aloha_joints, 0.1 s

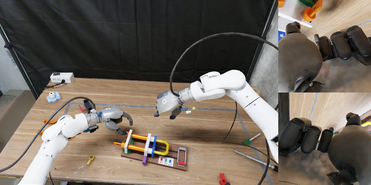R joints -8 -43 -40 -98 -56 65 32, 528 -55 179, 55 -11 -82, -19 -98 1, 48, tips -77 -135 231, -73 -192 232, -31 -138 134, -12 -143 127, 7 -146 125. L joints 48 32 6 -85 32 -43 -30, 505 120 97, -8 -49 -87, 93 -35 11, 45, tips -56 144 221, -56 200 222, -18 147 127, 0 152 117, 17 159 112. Camera -65 50 836, 75 2 -66, 4 -100 1
[0.840, 0.552, 0.107, -1.479, 0.553, -0.746, -0.522, 0.48, -0.056, 0.144, 0.221, -0.056, 0.200, 0.222, -0.018, 0.147, 0.127, 0.000, 0.152, 0.117, 0.017, 0.159, 0.112, -0.145, -0.750, -0.699, -1.711, -0.979, 1.135, 0.555, 0.50, -0.077, -0.135, 0.231, -0.073, -0.192, 0.232, -0.031, -0.138, 0.134, -0.012, -0.143, 0.127, 0.007, -0.146, 0.125]

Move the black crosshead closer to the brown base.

[0.746, 0.610, 0.126, -1.423, 0.703, -0.852, -0.447, 0.52, -0.055, 0.145, 0.221, -0.056, 0.200, 0.222, -0.018, 0.147, 0.127, 0.000, 0.153, 0.117, 0.017, 0.159, 0.112, -0.119, -0.709, -0.784, -1.588, -1.217, 1.108, 0.312, 0.53, -0.076, -0.135, 0.231, -0.073, -0.193, 0.232, -0.031, -0.138, 0.134, -0.012, -0.143, 0.127, 0.007, -0.146, 0.125]
